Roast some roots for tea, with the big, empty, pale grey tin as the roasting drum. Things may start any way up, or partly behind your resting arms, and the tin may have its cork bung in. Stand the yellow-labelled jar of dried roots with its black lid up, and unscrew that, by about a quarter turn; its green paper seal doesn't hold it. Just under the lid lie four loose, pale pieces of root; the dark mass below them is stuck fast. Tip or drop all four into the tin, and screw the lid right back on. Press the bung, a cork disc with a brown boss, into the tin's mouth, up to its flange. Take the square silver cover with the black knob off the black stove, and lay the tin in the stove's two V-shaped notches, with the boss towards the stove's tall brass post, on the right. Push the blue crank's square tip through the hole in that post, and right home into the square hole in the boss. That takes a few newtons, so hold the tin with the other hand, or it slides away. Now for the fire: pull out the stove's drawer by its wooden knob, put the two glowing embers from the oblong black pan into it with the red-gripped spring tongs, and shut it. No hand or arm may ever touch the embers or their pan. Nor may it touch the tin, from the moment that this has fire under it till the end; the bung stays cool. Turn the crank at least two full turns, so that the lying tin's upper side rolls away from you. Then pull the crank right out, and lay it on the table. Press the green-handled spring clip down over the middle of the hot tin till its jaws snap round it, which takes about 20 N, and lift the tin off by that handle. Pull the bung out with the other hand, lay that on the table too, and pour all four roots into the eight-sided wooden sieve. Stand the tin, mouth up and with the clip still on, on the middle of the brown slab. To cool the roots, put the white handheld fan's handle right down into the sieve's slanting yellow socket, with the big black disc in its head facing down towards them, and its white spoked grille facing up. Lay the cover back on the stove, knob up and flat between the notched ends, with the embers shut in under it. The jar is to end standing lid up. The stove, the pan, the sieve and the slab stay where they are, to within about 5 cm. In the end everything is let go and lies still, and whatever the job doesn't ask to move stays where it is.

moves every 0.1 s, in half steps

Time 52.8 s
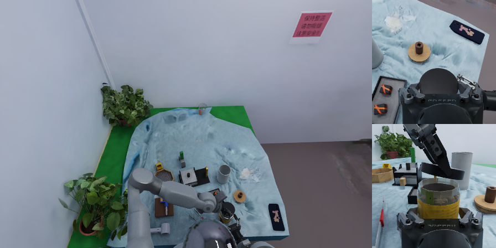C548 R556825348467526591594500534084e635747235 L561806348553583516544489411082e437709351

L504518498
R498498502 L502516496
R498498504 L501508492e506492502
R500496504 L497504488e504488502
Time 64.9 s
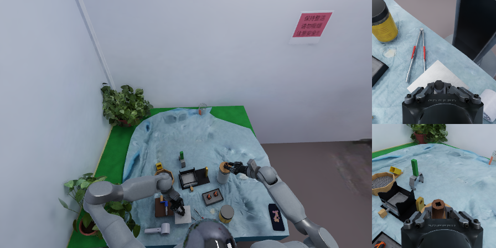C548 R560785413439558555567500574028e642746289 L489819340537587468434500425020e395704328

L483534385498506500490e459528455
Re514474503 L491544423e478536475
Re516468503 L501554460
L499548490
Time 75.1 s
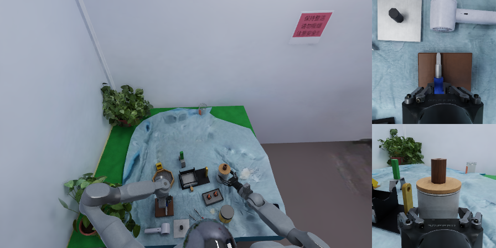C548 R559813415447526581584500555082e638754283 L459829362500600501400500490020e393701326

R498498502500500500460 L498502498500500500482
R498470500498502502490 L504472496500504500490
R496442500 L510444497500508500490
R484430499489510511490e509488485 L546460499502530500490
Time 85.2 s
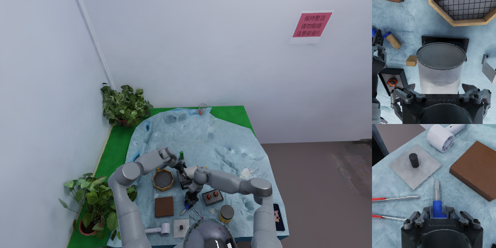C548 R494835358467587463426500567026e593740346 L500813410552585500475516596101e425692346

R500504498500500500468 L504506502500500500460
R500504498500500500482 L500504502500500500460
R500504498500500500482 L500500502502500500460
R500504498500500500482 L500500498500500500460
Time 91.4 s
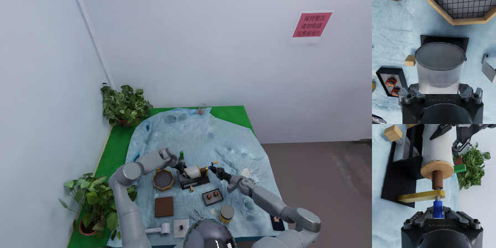C548 R537811422432534565490408538020e635744307 L500813410552585500475515596082e425692346

R482498493
R484498493
R484498493
R484498493
R484498493
R484498493
R484498493
R481498489
R477496485
R475496482
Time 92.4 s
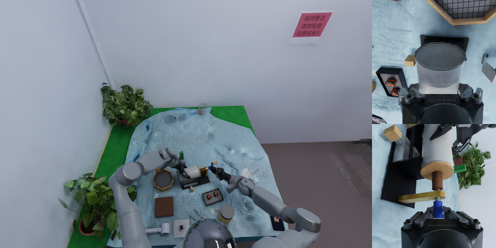C548 R536811422433534566490408538020e635745307 L500813410552585500475515596082e425692346

R473494480
R471494478
R467494476
R469494476500494504490
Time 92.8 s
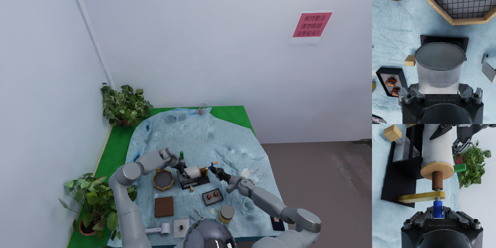C548 R536810421434535567490408538020e636745307 L500813410552585500475515596082e425692346

R469494478500494504490
R469494478500494504490
R469494478500492504490
R469494478500492504490
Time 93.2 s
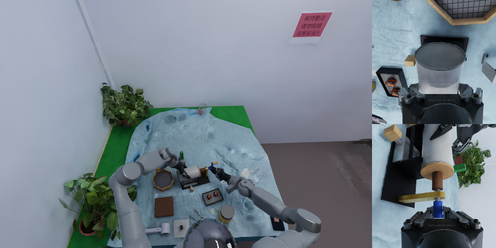C548 R536810421434534567490408537020e636745307 L500813410552585500475515596082e425692346

R469494478500492504490
R469494478498494504490
R469496478498494504490
R469494478500492504490
R469494480500492504490
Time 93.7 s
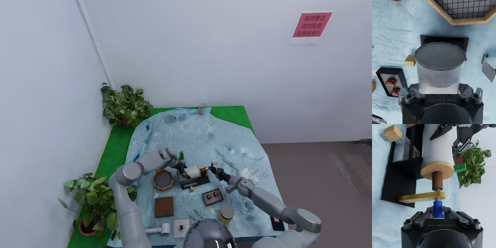C548 R536810421435535567490408538020e636744307 L500813410552585500475515596082e425692346

R469496480500492504490
R469496478500492504490
R485498491500496502490 L500502498
R500500504500500502490 L500500498
R500500502500500502526 L498500498500500502521
R498500498500500500526 L498500498500500500521
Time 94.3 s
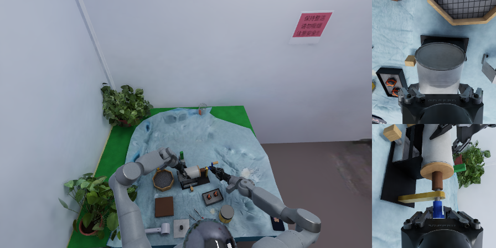C548 R536810422434534567490408537031e636745307 L500813410552585500475515596089e425692346

R498500498500500500521 L500500498500500500518
R498500498498500500506 L498500502500500500507
R513494485 L480470503
R524484471 L462440504
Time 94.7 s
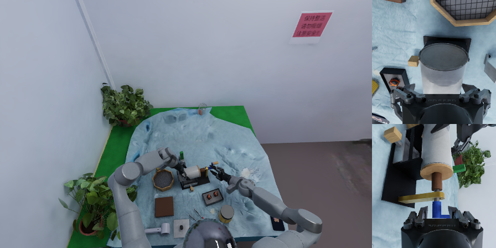C548 R538809420434535567490408538044e637743305 L498810409552585499475516596101e423690345

R532484466 L458424503502490502500
R530486462 L468428492502484504500
R518492475 L498444470500468504500
R503498488 L517456457500452506500
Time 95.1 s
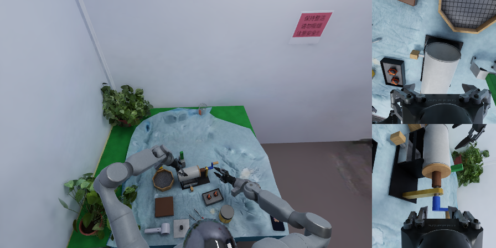C548 R543807415435535567490408538044e641739301 L493798410550586509460513591101e415680338

R496500496 L528470440498456506490
R498502496 L528478442500462506490
R498502496 L521490451500464504480
R498502496 L519496455498468504485
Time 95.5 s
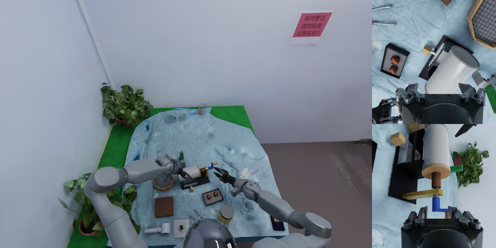C548 R543807415434535567490408538044e641739301 L497794400540588524432512573089e409675333

R498502496 L514506463498468504479
L514510471500468504486
L516520471498468504479
L516528473496468504485
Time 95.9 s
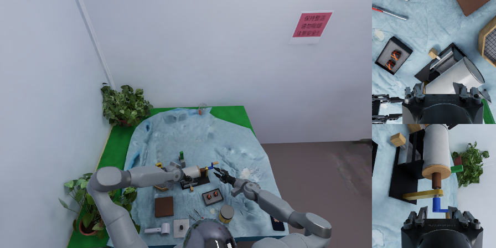C548 R542807415434535567490408538044e641739301 L499797395531590532415510552065e411676334

L513534479496466506480
L511538483498464506486
L513542483498462506482e538540534
L511548485496460506488e542548537
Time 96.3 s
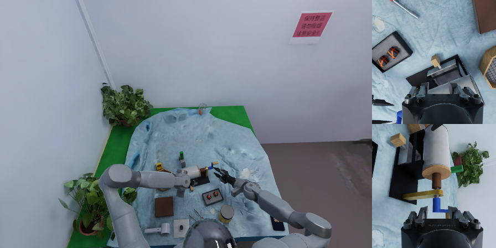C548 R542807415434535567490408538044e641739301 L501805391517591537404508527043e418681341

L515554487494454506487
L511558491496450508492
L513564489495446510495
L511568489493442510500
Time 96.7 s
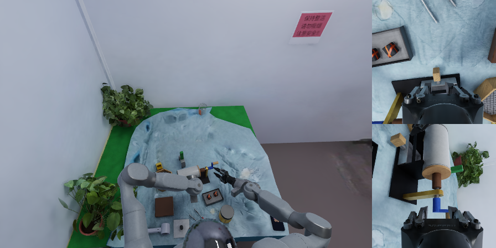C548 R542807415434535567490408538044e641739301 L503819387496594535401502484030e433694349

L508538499496466506500e537560514
L501508508500490502500e502530502
L497496508
hold
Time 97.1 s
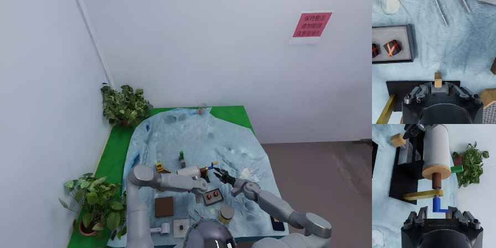C548 R542807415434535567490408538044e642739300 L504822387491594533403500475030e438701351

L498498502
L498498504
L498498504
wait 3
R488498461488510507500 L496512508
R479494421473522514500 L495528512
R463492385463526518500 L495538512
R460486379461526520500 L497536512e496542500
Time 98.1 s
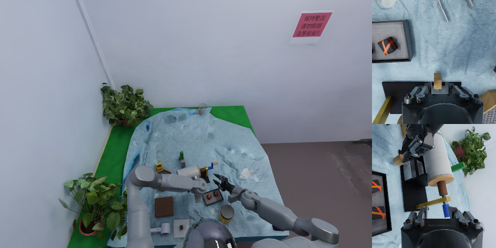C548 R540807399443543570507418557044e645736293 L503827389491594533403500475030e438704351

R458486377463524520508 L499524510e490538497
R463488381465524518508e511500455 L498518502
R468500378465522518508e507504454 L500506504500498498470
R474508376467522518500 L500504502500500500470
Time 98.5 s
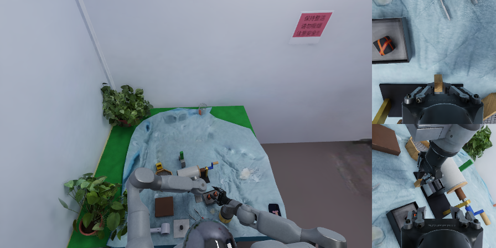C548 R534807375449554567530438573053e647735285 L503830390491594533403500474019e437709351

R473520382469520518508 L500502500500500500481
R469524386471518522506 L500500500500500500483e490516497
R463534387472518524508 L506500476500500500483e490522495
R457540389472518526505 L513502451500500500483
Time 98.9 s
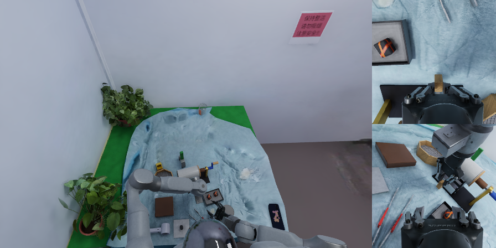C548 R528812353450559563549460577062e647737278 L504830387491594534403500474018e436712350

R459552389470518532505 L518502435
R467564392468518536500e491526449 L518500433
R500582412468516536500e499506452 L516500435e500524498
R524586435470514536500 L516502437e500528496
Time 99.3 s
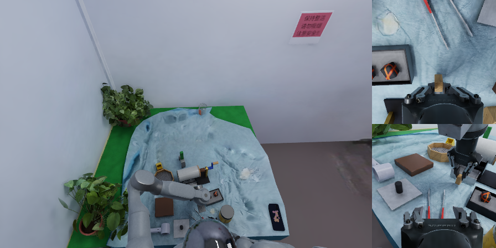C548 R522822334441557557564490576065e646741271 L507830377491594534403500474018e437714350

R530560470483508515500 L513502449
R516528493 L510502463
R500502500 L505500478498500500514
L503500488498500500512
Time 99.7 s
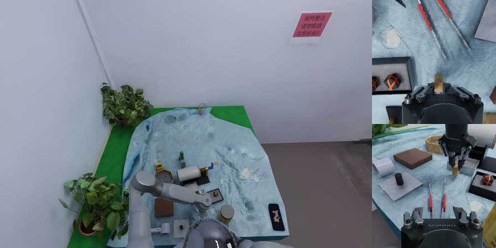C548 R525829331439557555567500574066e647740269 L509830370491594533403500474022e437716350

L503468482500500500510e490494499
L508436474e488476499
L511452483
L506482494
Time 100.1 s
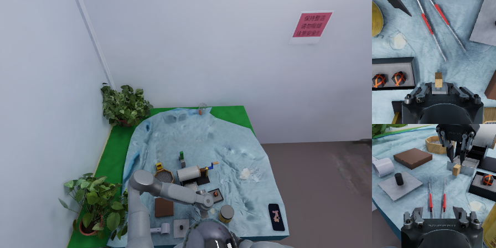C548 R525829331439557555567500574066e647740269 L510822366491594534403500474029e436714350

L496500498
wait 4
R491510509
R483516517500502500500
R481514521
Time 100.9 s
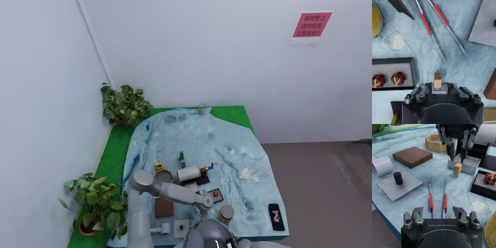C548 R523832332440558555567500574066e645743269 L509822366491594533403500474029e436713350

R487510515
R491508513
R491508511
R491506511
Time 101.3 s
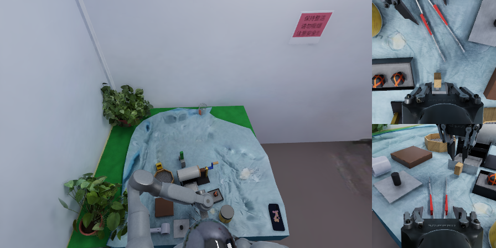C548 R521834334440558555568500574066e643747270 L509822366491594533403500474029e436713350

R491506511
R491506511
R491504511
R495502510
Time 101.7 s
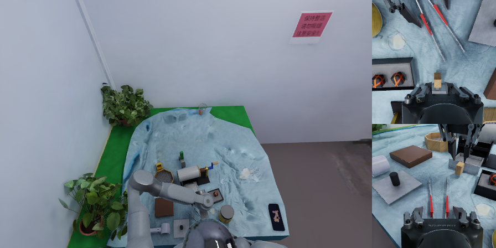C548 R520835335440558555568500574066e642749270 L509822366491594533403500474029e436713350

R498500506500502500469
R500500504500502500469
R500498502500500500478
R500498500500500500494
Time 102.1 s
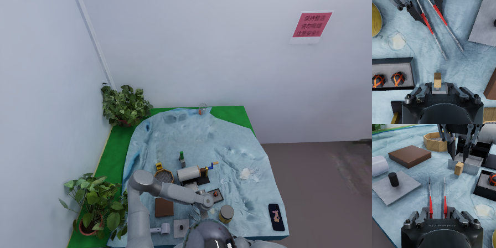C548 R519835336440558556568500573037e642750270 L509822366491594533403500474029e436713350

hold
hold
L466490498
L430478498
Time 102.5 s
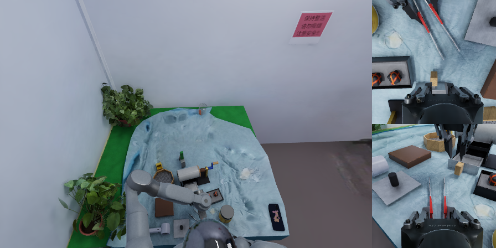C548 R519835336440558556568500573036e642749270 L505821366491594533404500473029e431712349

R500468502 L408472496
R500438502500496498500 L404470492
R503408518499480490500 L402470490
R508396533499468482500 L403468488
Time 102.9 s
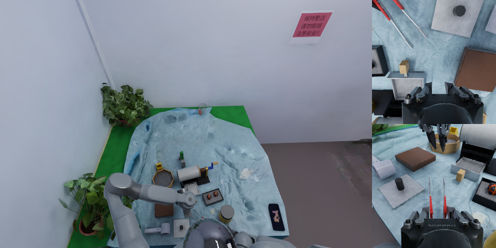C548 R521824336439564548561499579036e646742273 L484815366491594533404500473029e412704340

R534386564503462478500 L413472488
R551392575499456478500 L420474491
R576420603501456478500 L458486493e464472468
R587448614503458480500 L490496497e496480494
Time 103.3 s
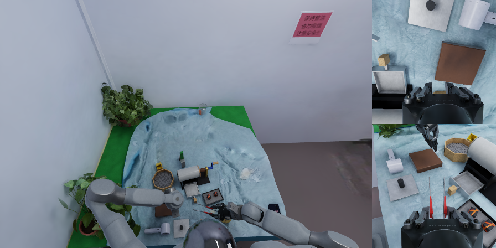C548 R531807348437574524530495595036e650729282 L471811364491594533404500473029e399699331

R603480621501462478500
R600494623497462478500
R597500620495462478500e464544588
R597504618495464478500
